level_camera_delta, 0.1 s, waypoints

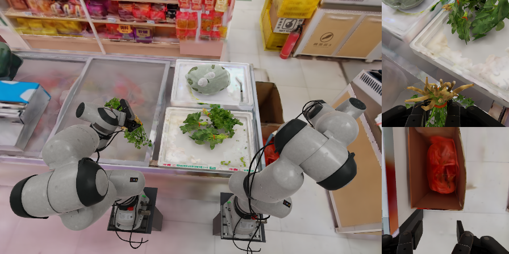R 682 997 492, 0 100 0, 100 0 -7, 54. L -287 988 597, 47 82 31, 48 6 -88, 26. Camera 1226, 1 86 50, 100 -2 0

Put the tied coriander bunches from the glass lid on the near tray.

R500500500500500500501 L549500486500510499499
